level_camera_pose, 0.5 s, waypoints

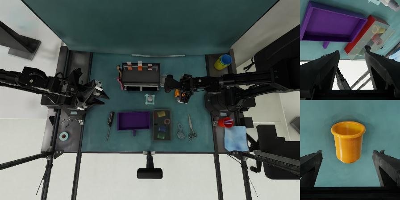R 198 677 199, 2 99 14, 17 -14 98, 66. L -216 562 118, 58 81 -9, 72 -45 53, 34. Camera 783, 1 98 21, 100 -1 0
R550669300502599514517486598066 L446641279558581491572455553034

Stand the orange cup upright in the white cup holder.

R551688302502599514517486598067
